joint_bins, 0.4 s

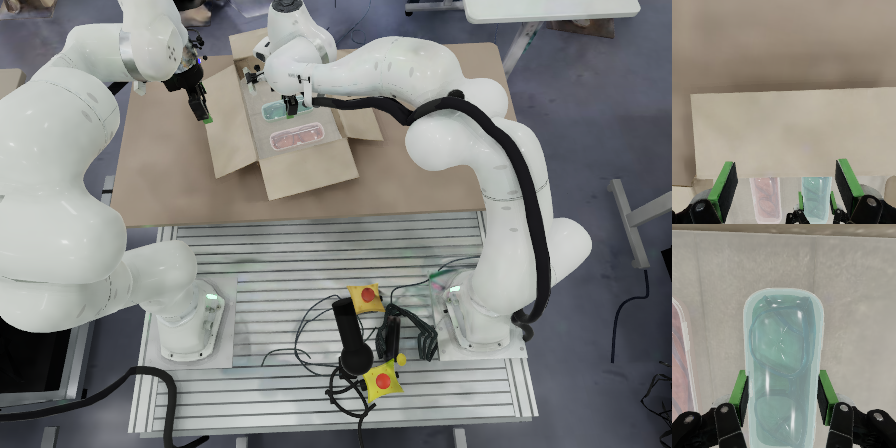R joints 31 45 15 -72 -5 120 -59, 553 123 32, -4 14 -99, 97 25 0, 60. L joints 15 -19 -25 -133 -11 115 -107, 447 311 177, 0 -1 -100, 97 25 0, 86. Camera -178 -18 964, 35 1 -94, -3 -100 -2

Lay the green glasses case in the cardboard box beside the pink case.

128 128 129 128 128 128 127 80 128 128 128 128 128 128 128 253
